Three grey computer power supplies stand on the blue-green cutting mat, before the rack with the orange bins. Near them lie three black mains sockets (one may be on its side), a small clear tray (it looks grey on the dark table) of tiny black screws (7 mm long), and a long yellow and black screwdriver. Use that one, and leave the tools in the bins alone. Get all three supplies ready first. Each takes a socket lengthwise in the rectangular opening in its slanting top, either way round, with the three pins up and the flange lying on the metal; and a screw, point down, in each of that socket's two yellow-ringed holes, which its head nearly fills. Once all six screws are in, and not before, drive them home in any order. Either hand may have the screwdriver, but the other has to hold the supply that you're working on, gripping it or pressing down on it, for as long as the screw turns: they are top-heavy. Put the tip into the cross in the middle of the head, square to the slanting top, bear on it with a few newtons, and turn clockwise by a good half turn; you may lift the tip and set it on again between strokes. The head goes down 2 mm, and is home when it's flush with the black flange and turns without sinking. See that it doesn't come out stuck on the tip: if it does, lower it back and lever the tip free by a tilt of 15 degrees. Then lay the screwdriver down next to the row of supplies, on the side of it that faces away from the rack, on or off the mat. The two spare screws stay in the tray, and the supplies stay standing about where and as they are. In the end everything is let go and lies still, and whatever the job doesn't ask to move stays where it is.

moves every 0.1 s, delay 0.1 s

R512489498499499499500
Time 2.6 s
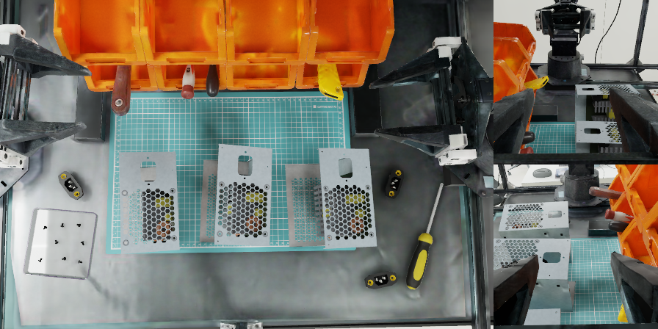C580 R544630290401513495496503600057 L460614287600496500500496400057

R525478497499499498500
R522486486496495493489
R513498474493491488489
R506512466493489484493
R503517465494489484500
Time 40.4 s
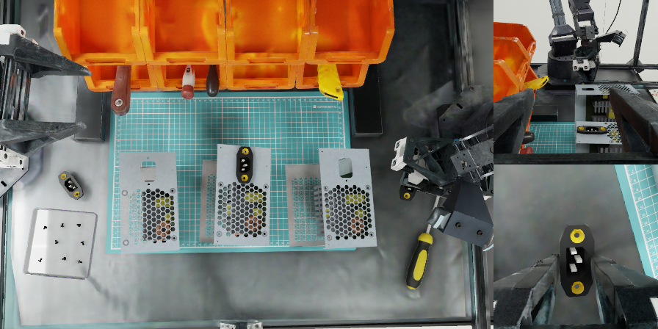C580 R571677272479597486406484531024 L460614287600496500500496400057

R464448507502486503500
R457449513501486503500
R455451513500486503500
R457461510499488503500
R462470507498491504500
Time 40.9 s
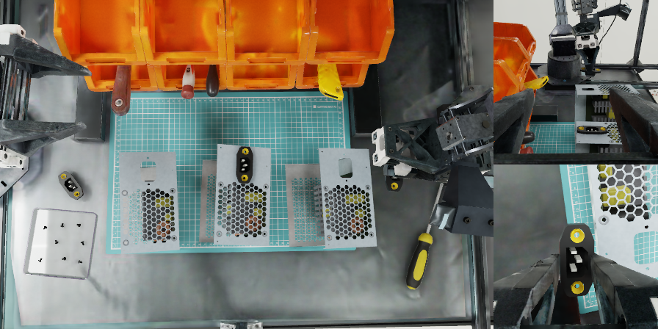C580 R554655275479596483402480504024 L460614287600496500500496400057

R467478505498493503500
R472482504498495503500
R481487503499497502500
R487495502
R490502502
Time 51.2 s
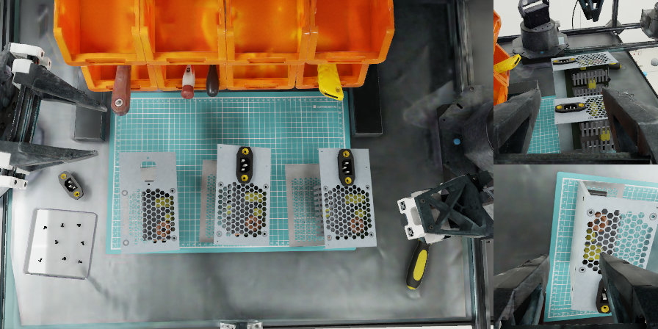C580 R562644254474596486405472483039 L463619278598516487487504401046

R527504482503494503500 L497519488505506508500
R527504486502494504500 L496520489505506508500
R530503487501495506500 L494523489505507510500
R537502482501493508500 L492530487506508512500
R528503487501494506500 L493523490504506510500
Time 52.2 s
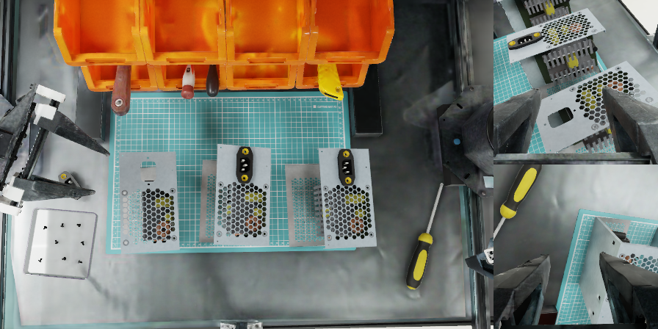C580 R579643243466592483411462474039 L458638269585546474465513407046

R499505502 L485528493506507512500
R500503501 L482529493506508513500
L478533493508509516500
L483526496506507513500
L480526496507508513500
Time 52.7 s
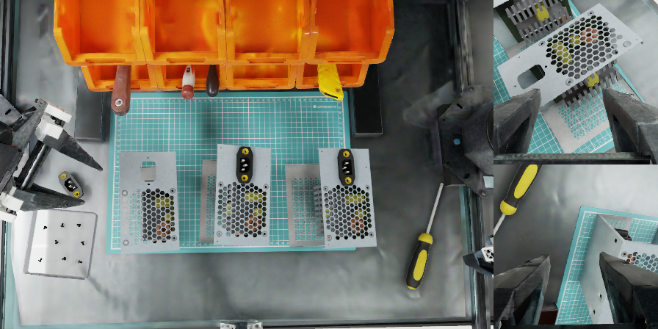C580 R579644244466593484411463474039 L451649266572563471453514413046

L475531498508509515500
L480525498507507512500
L477525499507507513500
L473528501508509516500
L468531503510510519500
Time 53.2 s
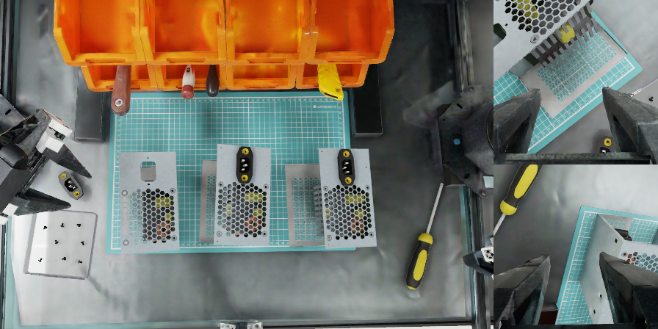C580 R579644244466593484411463474039 L442660266555579472441513421046

L466531505511510520500
L466529507511510520500
L466528509511510520500
L475531510510509518500
L484531509508508516500
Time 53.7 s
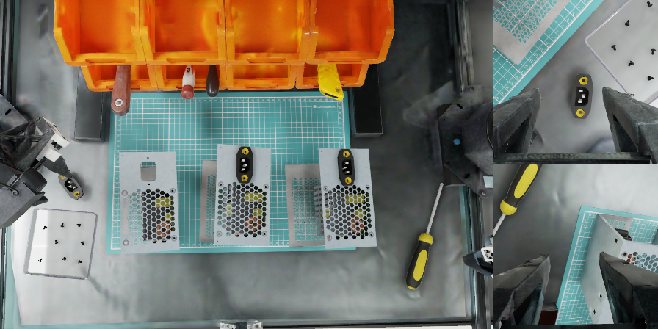C580 R579644244466593484411463474039 L431671268530593479429507430046

L489529508506506513500
L491523508504503508500
L493519508502501504500
L493515506
L493513506
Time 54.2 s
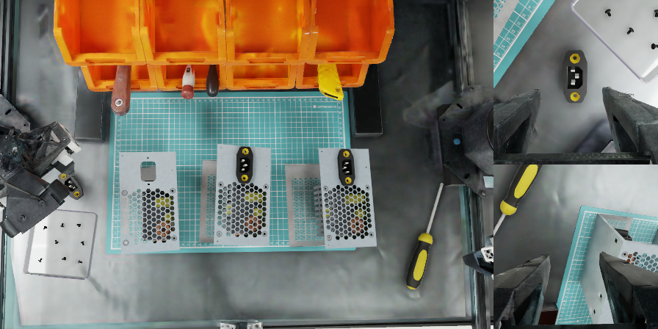C580 R579644244466593484411463474039 L427681271517597484423503436046

L493512505
L494511504
L494510504
L494510504
L494508503
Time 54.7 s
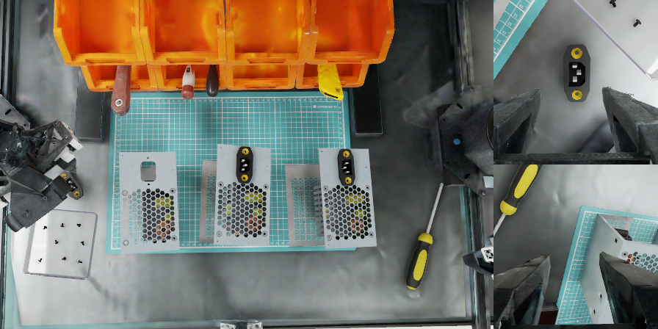C580 R579644244466593484411463474039 L427685273517597485423503436046

L495506502
L495504501
L495503501
L495503500
L495503500
L497502500
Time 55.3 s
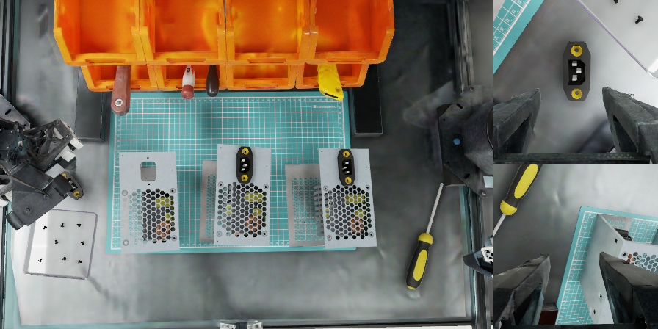C580 R579644244466593484411463474039 L426686273516597485423503436046

L498501500
L499501501
hold
hold
hold
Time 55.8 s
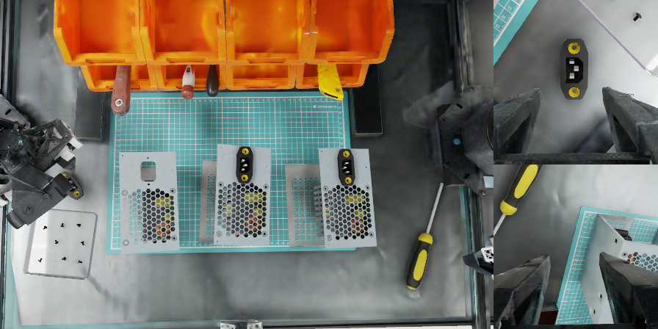C580 R579644244466593484411463474039 L425687274516598484423502436046

hold
L501507498500501501493
L502513496500501501493
L502516496
L502514496
L501511496
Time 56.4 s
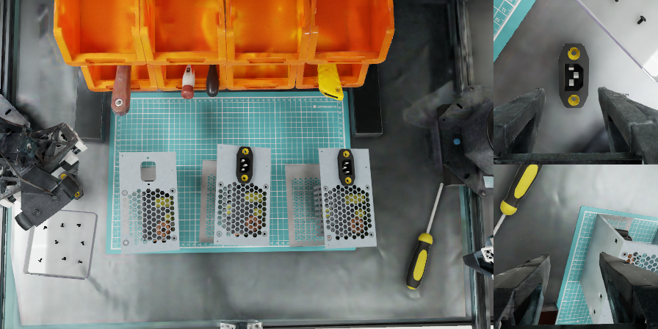C580 R579644244466593484411463474039 L426692273514598484424501436040

L501509497
L501508497
L501508497
L501509497
L501507497
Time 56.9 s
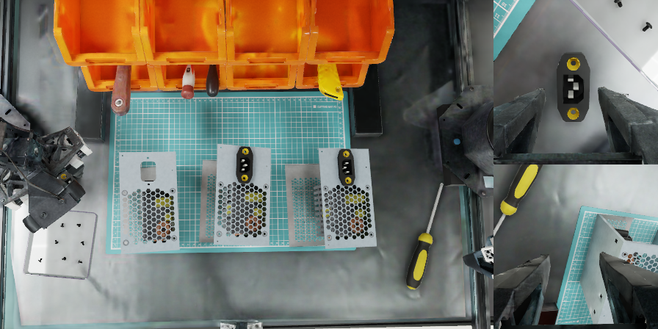C580 R579644244466593484411463474039 L426695272514598484424501435040

L500504498
hold
hold
hold
hold
hold
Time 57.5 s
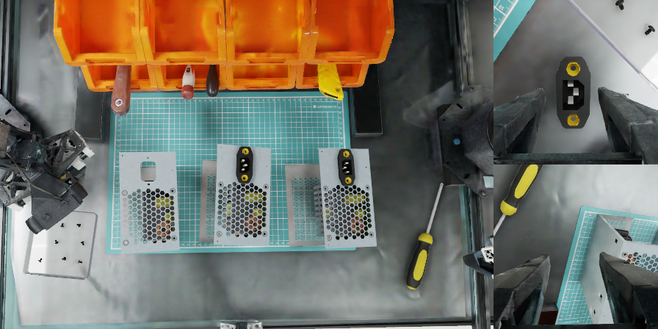C580 R579644244466593484411463474039 L426697272514598484423501436040

hold
hold
hold
L500500500500500499478
L500500500500500500478
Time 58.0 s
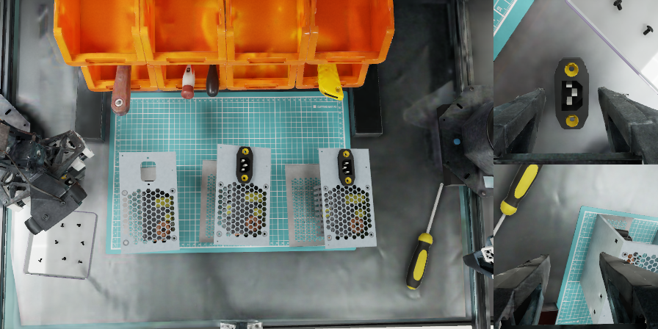C580 R579644244466593484411463474039 L426697272514598484423501436036

L501499500500500499487
L501499500500500500494
L500499500500500500494
L500500500500500500494
L501481499500500500504
L502463498
L501447499500502500500
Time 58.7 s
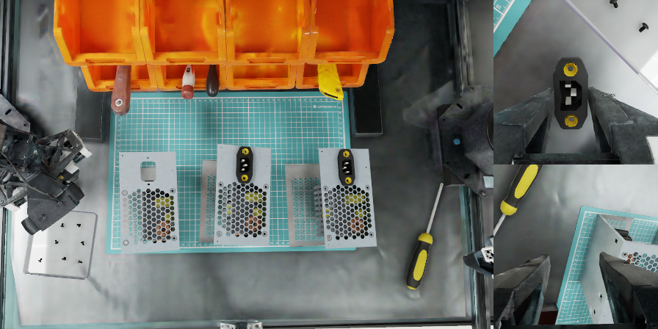C580 R579644244466593484411463474039 L426694272514598484423501436024

L499441499500503501500
L510441499500507503500
L524442497500511505500
L538447497500514506500
L545452497500515508500
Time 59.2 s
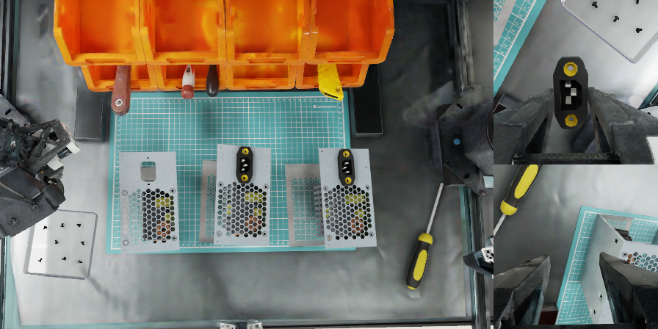C580 R579644244466593484411463474039 L429670271507598484415497447024

L552458499498515508500
L555461500497516507500
L552469502496514506500
L547476503496513505500
L542480504496512504500
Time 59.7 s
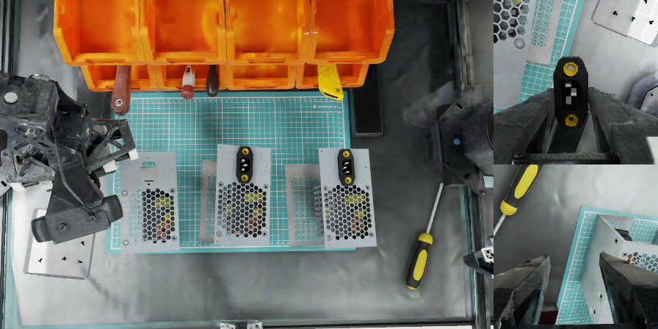C580 R579644244466593484411463474039 L450655270491598482406486470024

L540484506496511504500
L537489506495510504500
L532491506495509503500
L525492506496507502500
L517498504497504500500
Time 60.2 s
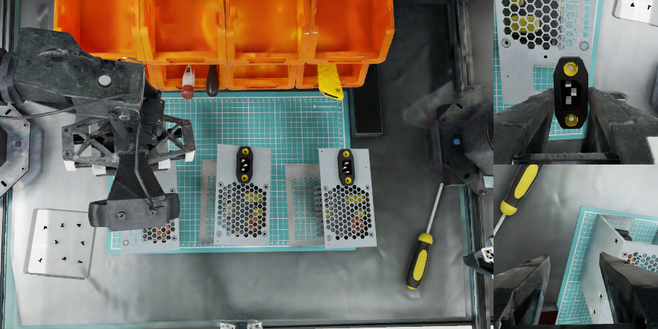C580 R579644244466593484411463474039 L465651272480596479403477489024

L510504502
L506505502
L505504502
L503505502499500499500
L502505502
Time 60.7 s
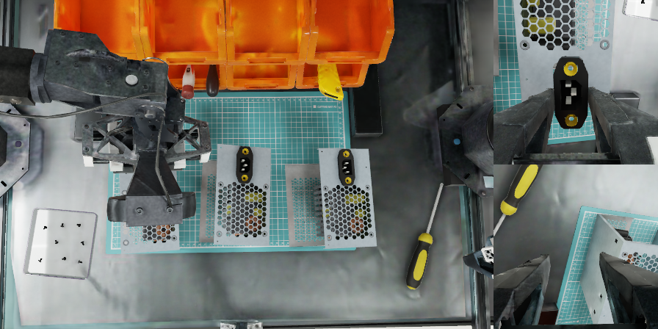C580 R579644244466593484411463474039 L468655273479595478403477492024

L501506502
L501505503499500500500
L501502503
L500500503
L500498502
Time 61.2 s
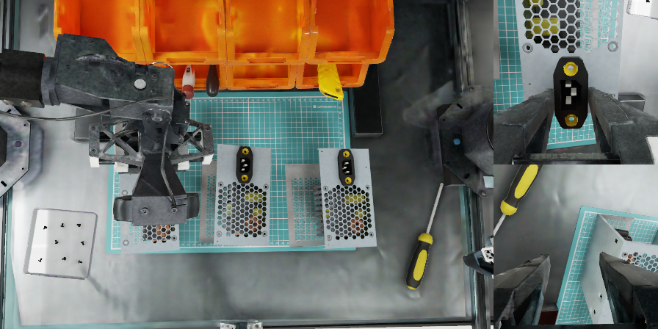C580 R579644244466593484411463474039 L468657273479595478403477492024

L500497502
L500497502
L500497502
L501497501
L500497500
L500497500
L500498500
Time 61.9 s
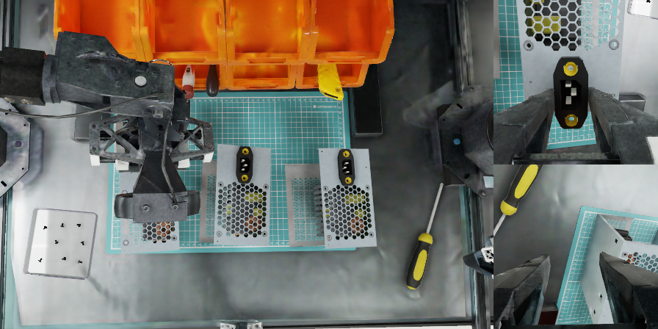C580 R579644244466593484411463474039 L469657273479595478403477492024

L500498500
L500498500
L501498500
L500498500
L500498500
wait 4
L499504500
L497509500499500500500
L496511499
L496510500
L497509500
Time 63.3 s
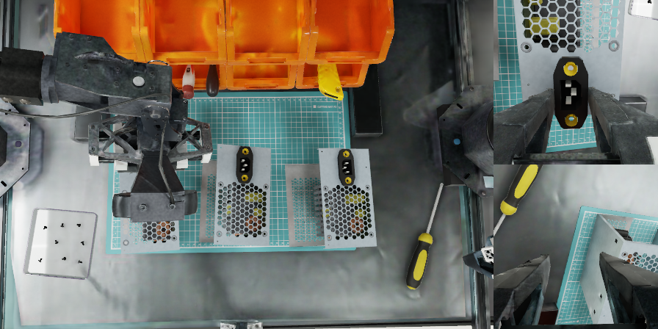C580 R579644244466593484411463474039 L468659273479595477403477492024

L497508500
L498508500
L497509500
L498509500
L497510500
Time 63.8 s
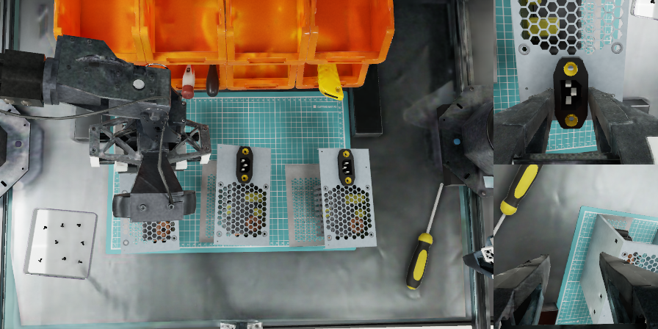C580 R579644244466593484411463474039 L467662273480595477403478492024

L498507500
L498506499
L498505500
L498504500
L498504500
L498504500
L498504499
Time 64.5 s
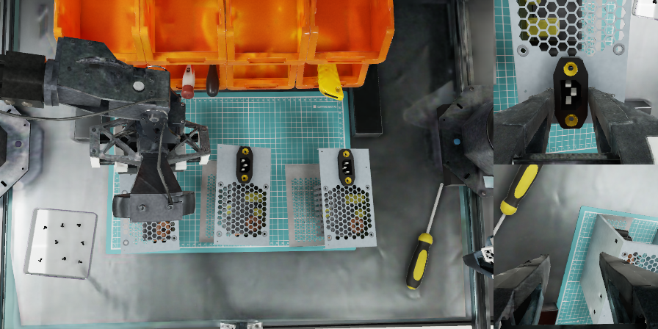C580 R579644244466593484411463474039 L467663273480595477403478492024

L499503500
L500502500
hold
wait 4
L500500500500500500516
L500501500500500500516
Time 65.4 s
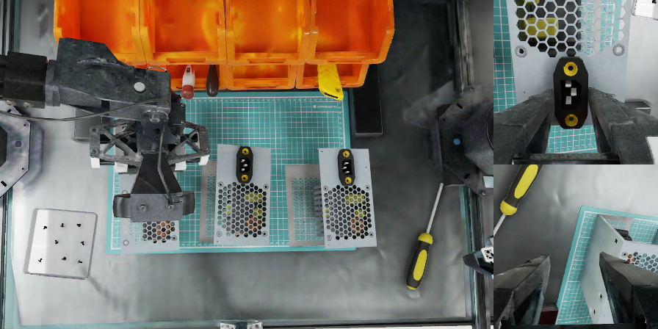C580 R579644244466593484411463474039 L467663273480595477403477492026

L500501500500500500512
hold
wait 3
L501496500
L502492500
L505482500
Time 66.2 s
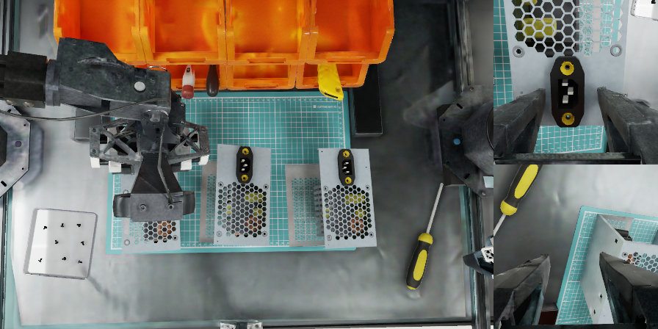C580 R579644244466593484411463474039 L467663273479595477403477492039

L508473501
L506479500
L504488500
L503494500
L503495501
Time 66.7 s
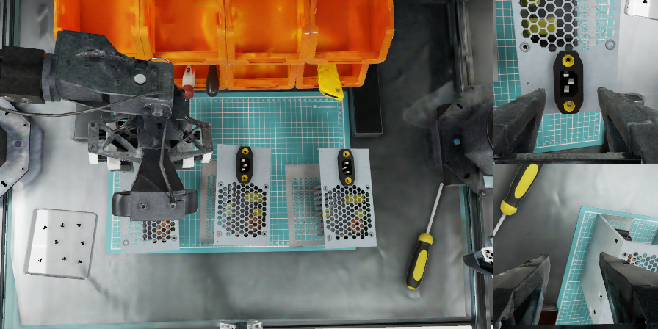C580 R579644244466593484411463474039 L468657273478595477403476493039

L502496500
L502496500
L502497500
L501497500
L501498500
hold
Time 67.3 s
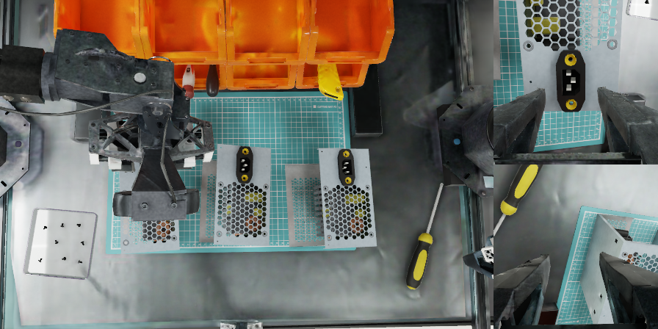C580 R579644244466593484411463474039 L469657273479595477403477493039

hold
L498483498500503499473
L496468496500506498473
L490471492500513496483
L486483487499520494500
L483494484499523493500
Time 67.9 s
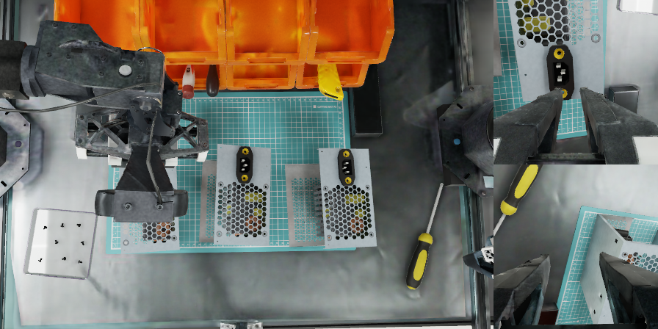C580 R579644244466593484411463474039 L467648272480596479402481504013

L481500484500523494500
L481503487500523494500
L481504487500523495500
L480505488500524495500
L480505488500524495500
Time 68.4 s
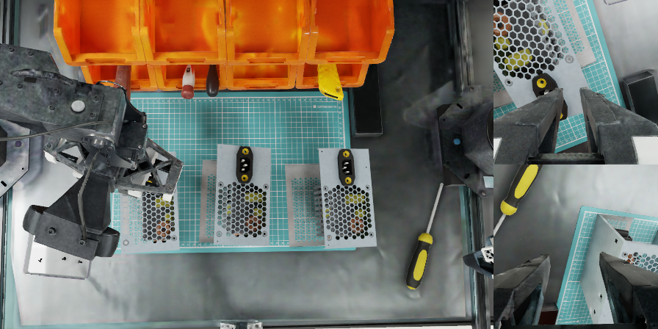C580 R579644244466593484411463474039 L460648267483597484407489534013

L480506489500523495500
L480507490500523496500
L480507491501523496500
L481507492501523496500
L481510491501524497500
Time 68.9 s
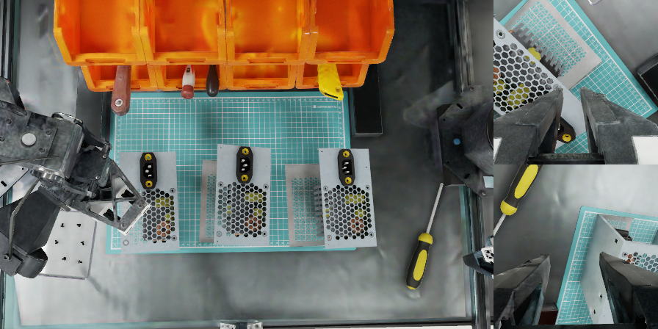C580 R579644244466593484411463474039 L452649262488599490425497566013

L481511491501524497500
L483514491501524497500
L484517490501523497500
L485522488501523497500
L485524487501524497500
